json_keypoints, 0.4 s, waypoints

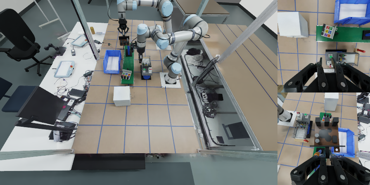R 609 11 360, -4 34 -94, 99 14 1, 15. L 418 389 342, 0 0 -100, 5 -100 0, 38. Camera 461 1142 1032, -4 -49 -87, -100 0 5
{"right": {"points": [614.0, -29.9, 472.8, 591.5, 8.1, 359.8, 626.0, 13.1, 360.0]}, "left": {"points": [418.4, 388.7, 461.8, 419.4, 359.8, 341.8, 416.6, 417.7, 341.8]}}

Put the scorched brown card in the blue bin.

{"right": {"points": [729.5, 16.7, 363.0, 714.2, 55.8, 250.2, 734.2, 58.7, 250.3]}, "left": {"points": [418.2, 388.6, 461.7, 419.2, 359.5, 341.6, 416.4, 417.8, 341.7]}}
